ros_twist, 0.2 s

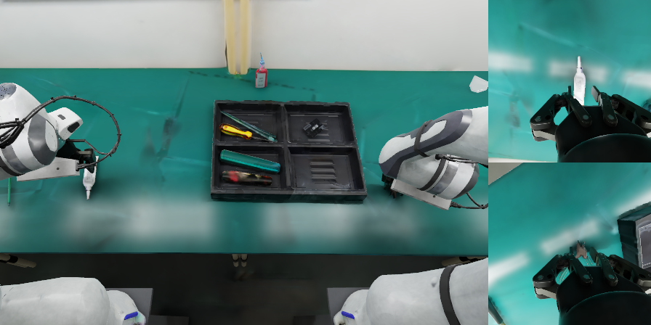R 355 -473 16, 0 0 -100, 42 91 0, 44. L 396 469 61, 1 -1 -100, -13 99 -1, 52. Camera 2 -6 847, 47 -1 -88, 0 -100 1

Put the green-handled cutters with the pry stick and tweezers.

right_twist: {linear: {x: 0.000, y: 0.000, z: 0.000}, angular: {x: 0.00, y: 0.00, z: 0.00}}
right_gripper: {position: 0.045}
left_twist: {linear: {x: 0.000, y: 0.002, z: -0.001}, angular: {x: 0.00, y: 0.00, z: 0.00}}
left_gripper: {position: 0.052}
